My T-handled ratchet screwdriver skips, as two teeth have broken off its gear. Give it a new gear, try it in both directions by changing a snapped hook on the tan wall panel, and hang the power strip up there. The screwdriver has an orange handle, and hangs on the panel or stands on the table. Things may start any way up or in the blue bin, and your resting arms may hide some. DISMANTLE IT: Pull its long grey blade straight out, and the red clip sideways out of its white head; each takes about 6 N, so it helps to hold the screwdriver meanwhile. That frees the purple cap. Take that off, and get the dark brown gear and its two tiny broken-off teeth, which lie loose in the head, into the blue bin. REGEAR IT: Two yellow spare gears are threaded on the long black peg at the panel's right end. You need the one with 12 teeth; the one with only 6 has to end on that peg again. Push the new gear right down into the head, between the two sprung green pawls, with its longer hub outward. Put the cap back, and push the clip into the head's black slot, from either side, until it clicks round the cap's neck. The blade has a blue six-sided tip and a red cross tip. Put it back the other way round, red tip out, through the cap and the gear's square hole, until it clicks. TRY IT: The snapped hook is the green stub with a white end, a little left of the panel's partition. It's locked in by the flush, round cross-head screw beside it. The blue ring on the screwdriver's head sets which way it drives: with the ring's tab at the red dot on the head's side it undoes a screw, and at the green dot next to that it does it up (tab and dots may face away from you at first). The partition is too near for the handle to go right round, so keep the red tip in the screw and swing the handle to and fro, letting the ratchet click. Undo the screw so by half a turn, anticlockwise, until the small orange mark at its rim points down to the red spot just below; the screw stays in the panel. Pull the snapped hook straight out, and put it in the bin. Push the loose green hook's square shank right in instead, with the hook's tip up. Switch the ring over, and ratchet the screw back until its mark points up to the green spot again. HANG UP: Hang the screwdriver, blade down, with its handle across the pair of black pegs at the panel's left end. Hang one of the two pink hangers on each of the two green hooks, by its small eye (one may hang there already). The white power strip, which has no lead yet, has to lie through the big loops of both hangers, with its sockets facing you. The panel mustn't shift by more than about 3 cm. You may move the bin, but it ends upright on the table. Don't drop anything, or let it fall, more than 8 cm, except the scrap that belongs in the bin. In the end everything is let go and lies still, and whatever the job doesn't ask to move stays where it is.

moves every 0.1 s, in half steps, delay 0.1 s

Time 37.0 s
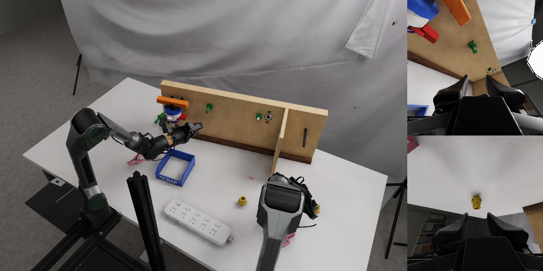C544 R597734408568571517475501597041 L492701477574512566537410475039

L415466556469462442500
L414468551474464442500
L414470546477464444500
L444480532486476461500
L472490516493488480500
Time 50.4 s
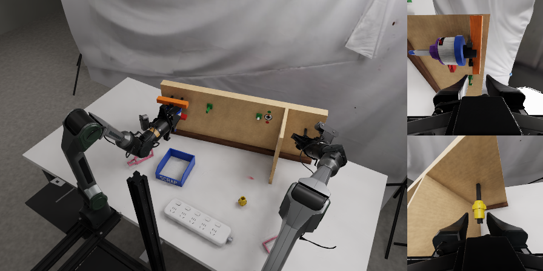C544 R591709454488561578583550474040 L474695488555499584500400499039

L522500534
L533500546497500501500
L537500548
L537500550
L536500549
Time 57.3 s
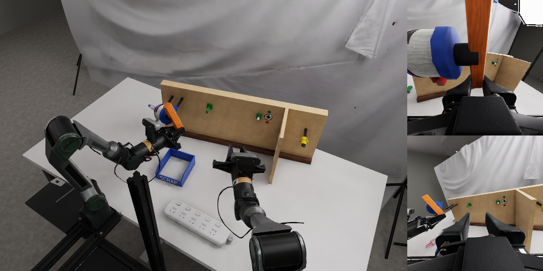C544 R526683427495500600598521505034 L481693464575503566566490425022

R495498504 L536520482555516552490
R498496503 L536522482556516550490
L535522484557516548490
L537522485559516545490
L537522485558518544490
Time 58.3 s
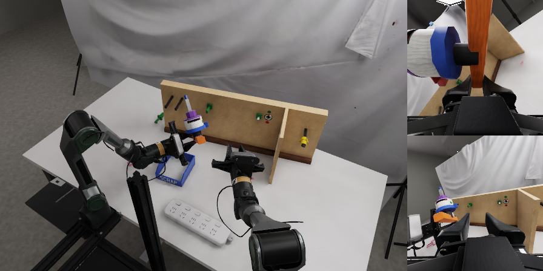C544 R525683428494499600598521506034 L497698457587505548522584450022

L549530499557516541490
L554534504557516541490
L559534507555516540490
L566536514556516538490
L572536520557518537490
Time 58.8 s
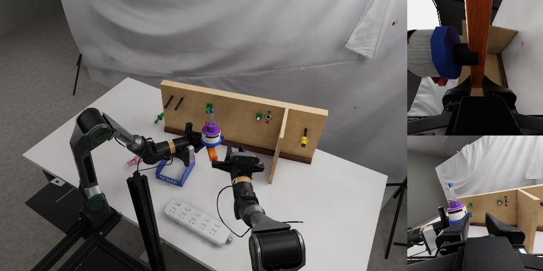C544 R525683428494499600598521506034 L509702457592509539493600494022

L567536521549516532490
L556536520542512527490
L531530514522506518490
L513524510505500510490
L503518507495498504490
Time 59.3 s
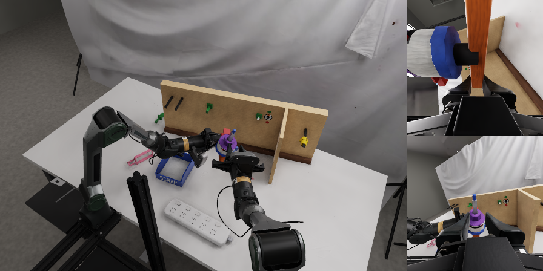C544 R525683428494499600598521506034 L520706459594512532478594527022

L499516506490496501490
L499514506490496501490
L499514506490496501490
L497510505490496501490
L497508505490496501490
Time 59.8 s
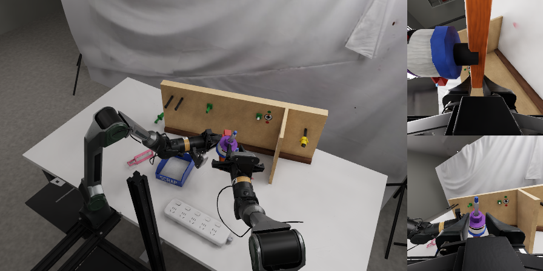C544 R525683428494499600598521506034 L520708459594514532478594525022

L498504503495498501490
hold
hold
hold
hold
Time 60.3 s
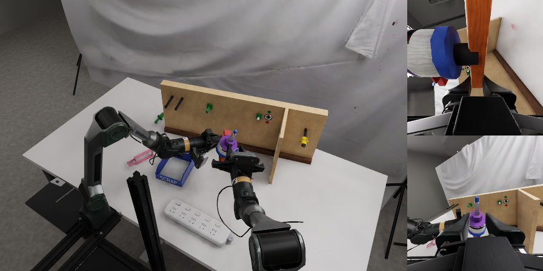C544 R525683428494499600598521506034 L520708460593515533477595522022

R497498524
R496496546
R495496562500502500500
R495498567
R498502546
R501506522
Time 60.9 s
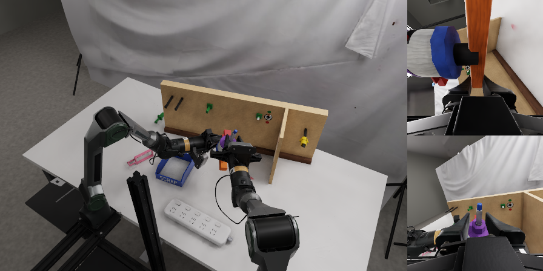C544 R524681439494497600598521507034 L520708460593515533477595522022

R504508505
R504510500
R504508500
R504508500
R503508499
R502504501
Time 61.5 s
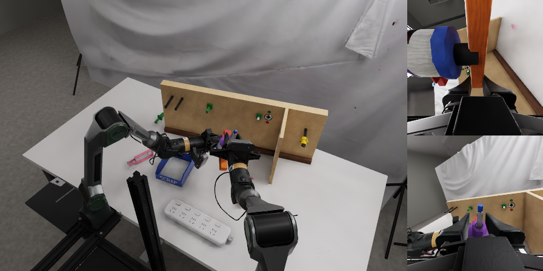C544 R524682440494498600598521506034 L520708460593515533477595522022

hold
hold
hold
hold
R500500500502502501466
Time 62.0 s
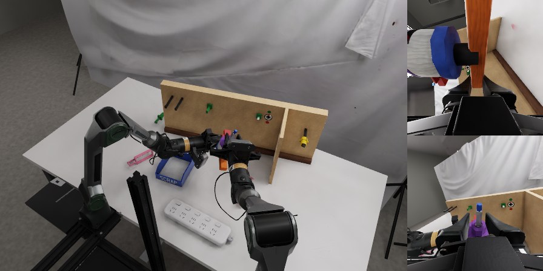C544 R524682440494499600598521506034 L520708460593515533477595522022

R500500500502502501466
R500498500502500501482
R500496500503500499490
R500496500502500501490
R498498499502500501490
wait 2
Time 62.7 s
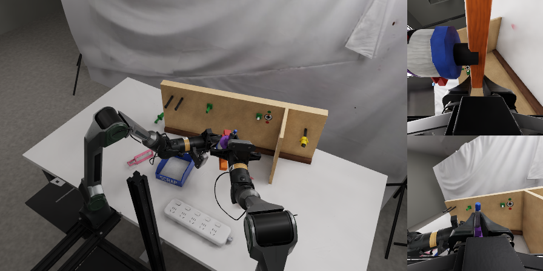C544 R525683440496499600598521505012 L520708460593515533477595522022

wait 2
R501496498 L500504500
R501494498 L499506502
R501492498503500499490 L499506502
R501490498 L500508500499500502490
R501488498 L498510499
R502486497 L497512501
R502484497504500500490 L497514501
R502482497 L497516501498498503490
R502480497 L497518501
R502478497506500501490 L497520501
R502476497506500501490 L496520502499498506490
R502474497506500501490 L496522502499498506490
R502472497506500501490 L493524503499498506490
R502470497509500501490 L493526503498498508490
R502472497507500500490 L495526501498498508490
R502472497506500501490 L495526501498498508490
R502472497506500501490 L495526501498498508490
R502472497506500501490 L495526501498498508490
R501472498506500501490 L495526501498498508490
R501474498507500500490 L495524501498498508490
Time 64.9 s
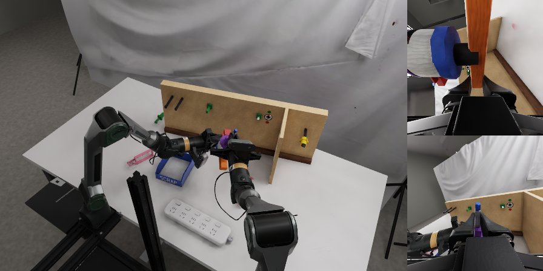C544 R525682440496498600598521505012 L520708460593515533477595523022

R501476498507500500490 L495522501499498506490
R501476498509500501490 L495522501499498506490
R501478498508500502490 L495522501499500506490
R500480500506500501490 L496520502499500506490
R500480500507500500490 L496518502499500506490
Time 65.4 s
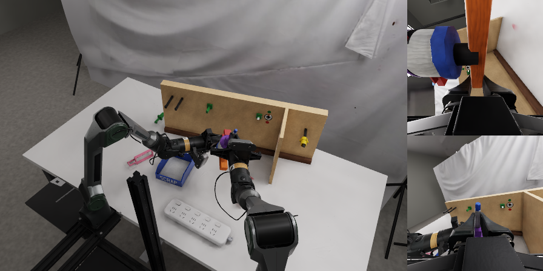C544 R525681440496498600598521505012 L520709460593515533477595522022

R500486500 L497514501
L503502495
R496508502 L506492490
R496508502 L505492491
R497508501 L507492492
R497508501 L507492492
R497508501 L506492494
R497506501 L504494493
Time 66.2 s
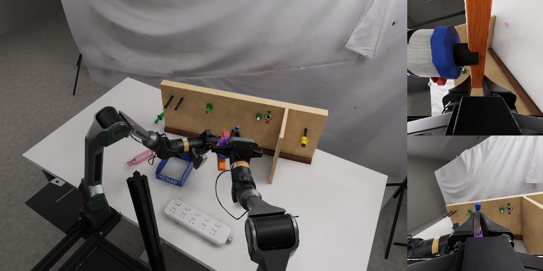C544 R526678440496494600598521505012 L518712462592519535473594520022

R497506501 L504494493
R497506501 L506494494
R497506501 L506494494
R499496497496500500490 L506488494502502497490
R504486493494500499490 L506482494501502494490
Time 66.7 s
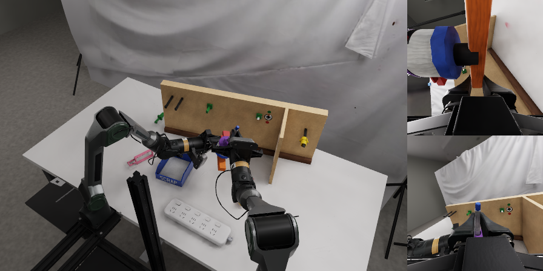C544 R526678440496494600598521505012 L518712462592519535473594520022

R506478490491498499490 L507476492502502492490
R509470489489498498490 L507470497503502490490
R510456487493500500490 L503472502505500491490
R513450487 L500478507504498493490
R513454487 L499482506503498495490
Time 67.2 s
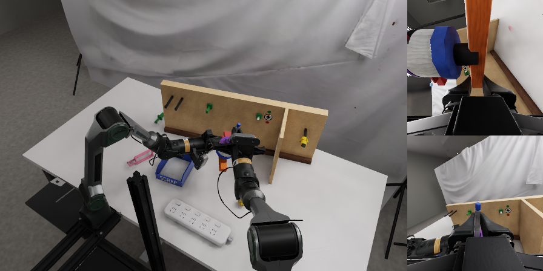C544 R527672438495498600598520505012 L520710460593517533476595520022

R510472492 L498484508505498496490
R509478493 L497484510505498496490
R510484495493500503490 L496484511505498496490
R511482493495500504490 L497486510503498495490
R510482492495502504490 L497488510
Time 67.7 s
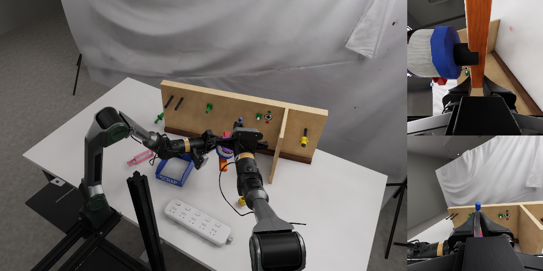C544 R527665437494496600598519506012 L520709459593516532476595522022

R511490493493502503490 L497490510
R513504494487502502490 L497490510499496495490
R515512495486502501490 L498490508
R514518497486504501490 L499494506
R514522497486504501490 L499496506
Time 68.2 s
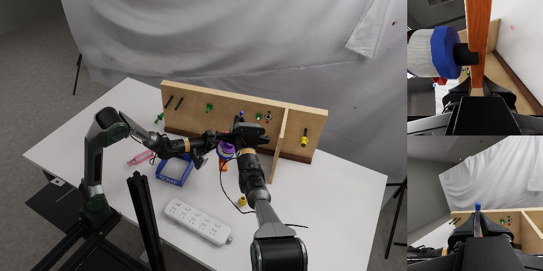C544 R527659436493493600598520508012 L520709459593515532477594524022

R514526499486504501490 L499498506
R513528498486504501490 L498498503
R514528499487504502490
R514528499487504502490
R512524500487504502490
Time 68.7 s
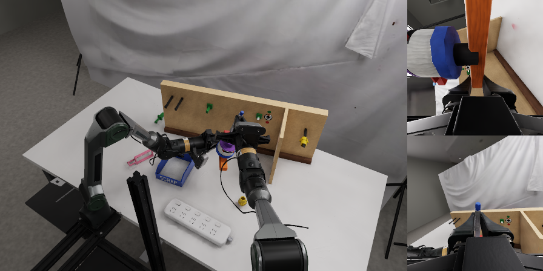C544 R528659436494495600598520507012 L520708460593514533477595523022

R507520500490502501490
R503514499
R503506499
hold
hold
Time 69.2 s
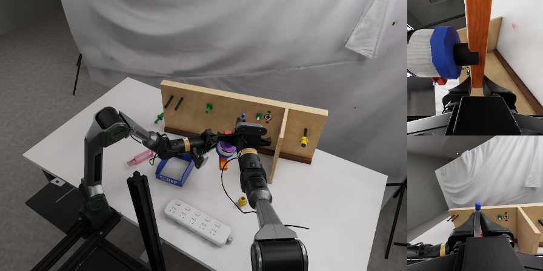C544 R529662435495499600598521505012 L520708460593514533477595523022

hold
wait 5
R506474494
R513450487499500497490
R512476484485502479490
R509512485470502461490
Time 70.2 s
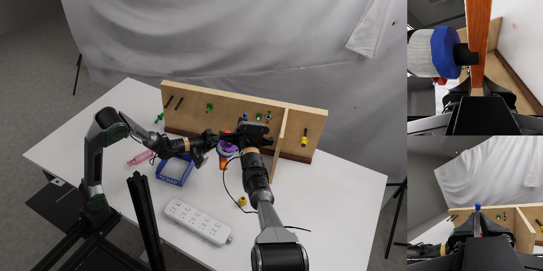C544 R531658434496501600598520504012 L520708460593514533477595523022

R500558484456498448490
R494584483451492442490
R487598483451484442490
R481602484451478442490
R480608486452472443490
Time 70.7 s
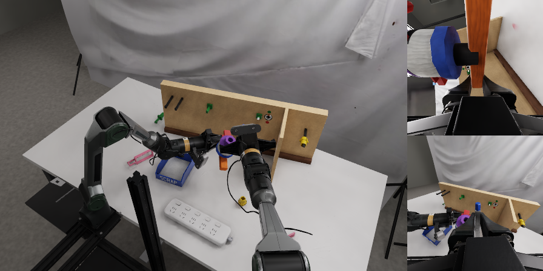C544 R531674429497535593598483509012 L520708460593514533477595523022

R482616487450472447490
R487620483449470449490
R491620476448468450490
R495614469449464449490
R498610464449462449490
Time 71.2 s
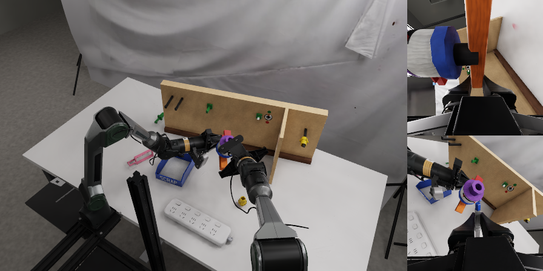C544 R530698423497567574583460539012 L520708460593514533477595523022

R503602455448460450490
R508598451449460453490
R512592444448458455490
R516588442447456456490
R518586443445454460490
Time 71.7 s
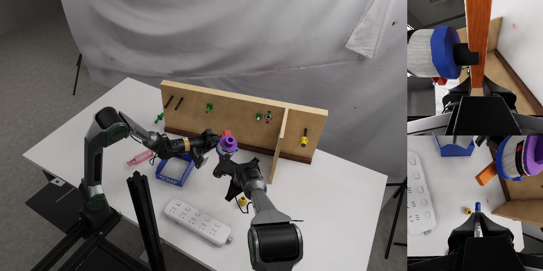C544 R532716413505589546554459573012 L520708460593514533477595523022

R520586444443454463490
R518586450441452467490
R517586456441450469490
R515582463445452474490
R514580464448456478490
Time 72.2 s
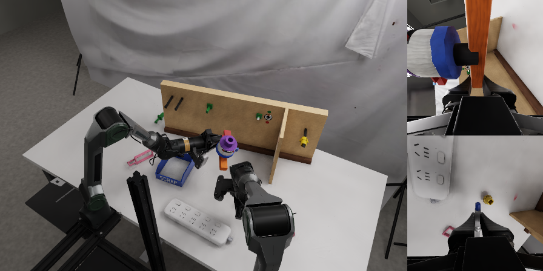C544 R536733403515598512520485597012 L520708460593514533477595523022

R510576476463470485490
R506576483476480490490
R503562490487490495490
R501552494492494498490
R498534496497496498490
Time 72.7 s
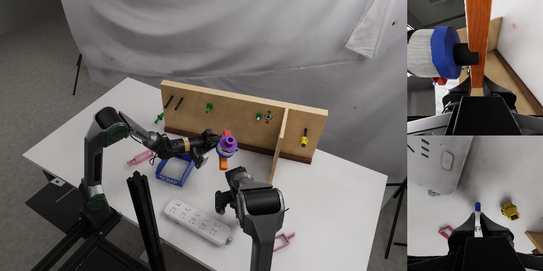C544 R538746400520598499506499600012 L520708460593514533477595523022

R499520495
R500512493
R500510493
R499510490494498499490
R499510490494498499490
R500508493
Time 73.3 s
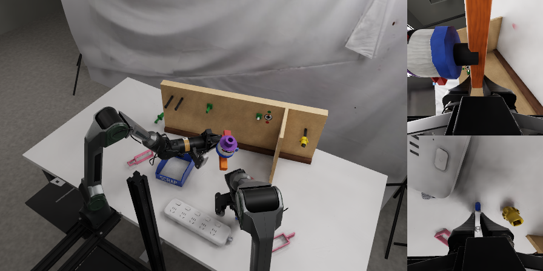C544 R538748400520598500506499600012 L520708460593514533477595523022

R499506495
R499504497
hold
hold
hold
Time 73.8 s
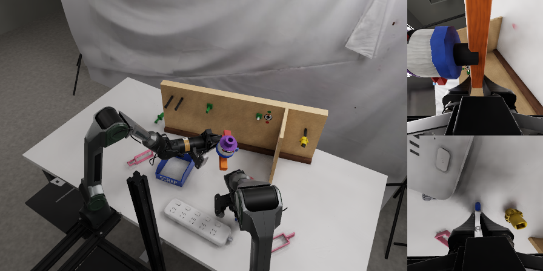C544 R537749400520598499505500600012 L520708460593514533477595523022

hold
R500500500500500500523
R500500500500500500523
R500500500500500500516
hold
hold
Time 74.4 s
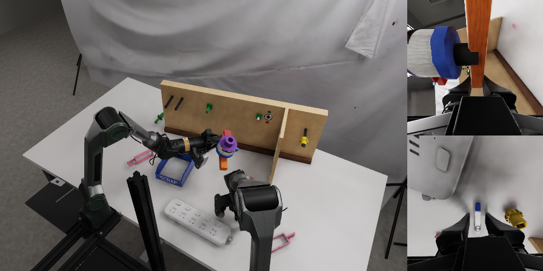C544 R537749400521598499505500600034 L520708460593514533477595523022

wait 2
R493470500
R488442500
R476426504506516506500 L478472513500494496490
R466422510513534513500 L456444523499488490490
R457438514519552519500 L433416537498480485490
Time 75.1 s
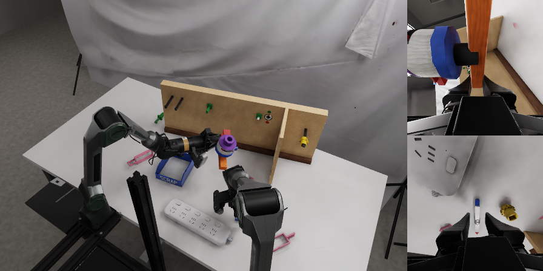C544 R535740400520598500510498599034 L517704461593512535479595523022

R454450514522564522500 L422400544497476482490
R453456516521572527500 L422406544496476484490
R452458518522574529500 L430418539497478486490
R450456521521574531512 L434470505506496501490
R451454524521572531512 L437518474513512517490
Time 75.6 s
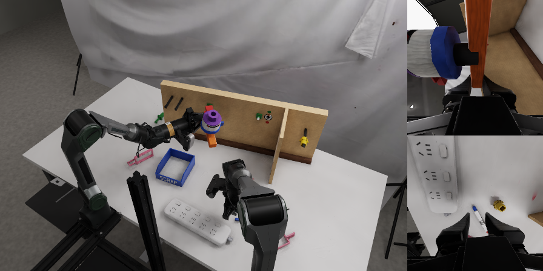C544 R527734402507600506555491583040 L502684469587500549488597521022

R450452526520572533505 L431560436518528529490
R450448528519572535500 L431578409521538536490
R450446528518572536500 L431580393515542533490
R450444528515572537500 L434580388512542531490
R451442527513570540500 L437580383504542528490
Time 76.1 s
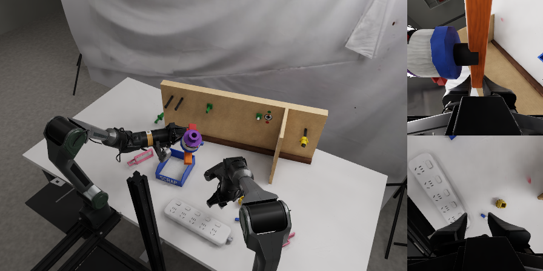C544 R518727405493599515589499545045 L485699452594516530473589536022

R453438528512570542500 L441580381500542528490
R454436526512570542500 L465586383496548530490
R456434527509570543500 L488594388491554534490
R457432525507568546500 L539594416491554534490
R455430524506566548500 L578594440491552534490
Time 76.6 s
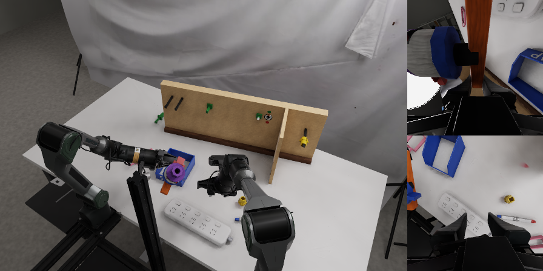C544 R510718408479594525597522498045 L479715429593536497469584544022

R456426523503566549500 L593578469495540527490
R458424524503564549500 L587566487499526521490
R462428521502558548500 L552546494499514513490
R465432519502552543500 L524528498499506509490
R477448514503534530500 L508518502499500506490
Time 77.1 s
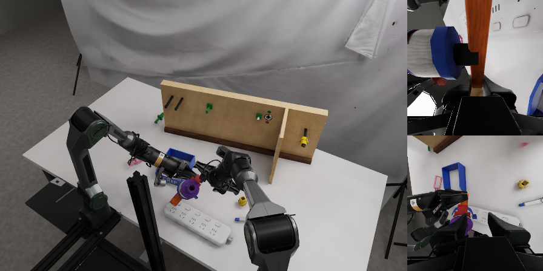C544 R503708410466587536578547458045 L494725425586546478469581549022

R486460512504518516500 L504514500
R491470511507506509500 L502514501
R494474510506502506500 L502514501
R495478509507502504500 L502512501
R493478508507500504500 L500508500
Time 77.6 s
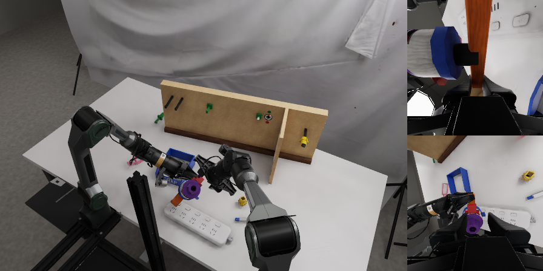C544 R501706411464585538572551452045 L494727425585548478467581549022

R495482504505500503500
R497486505
R498492503
hold
hold
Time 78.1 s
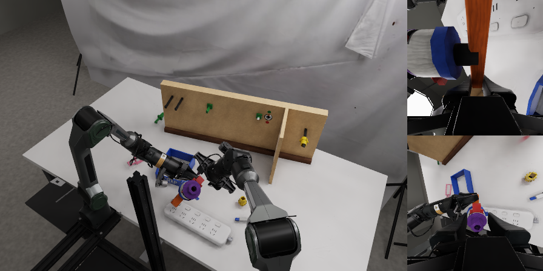C544 R501703412463584540571553453045 L494727425585548478467581549022

hold
R493518512
R486536524499498502500
R479552532
R476566532
R483550520
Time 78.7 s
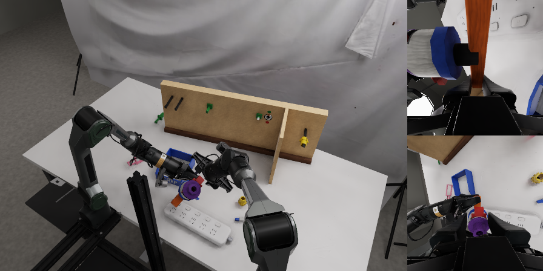C544 R498708416462583541570555455045 L494727425585548478467581549022

R493532508
R499520497
R501520494
R501520494
R501520494
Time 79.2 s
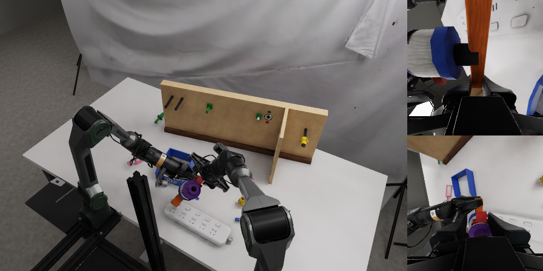C544 R497710418462583541570555455045 L494727425585548478467581549022

R500516496
R501510498
R501506498
hold
hold
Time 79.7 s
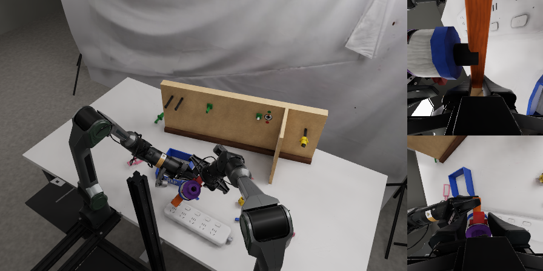C544 R497713417462584540571554454045 L494727425585548478467581549022

hold
hold
R500498500500500500460
R500498500500500500460
R500500500500500500471
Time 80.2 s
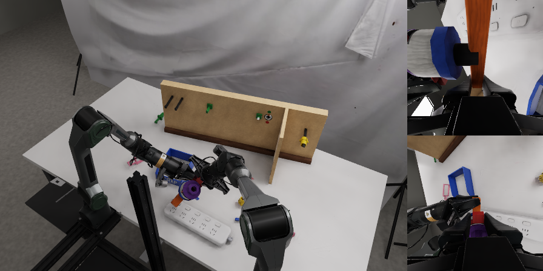C544 R497713417462584539571554454023 L494727425585548478467581549022

R500498500500500500478
R500498500500500500478
R500500500500500500478
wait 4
R501498503
R502498504503500499490 L499500497
R502498504 L499500497500502500490
R501496505
R503496507 L499500495
R503496507 L499502495502504501490
R505496508 L499502495
R505494510504502500490 L497502493
R507494511 L497502493
R507494511 L498502492
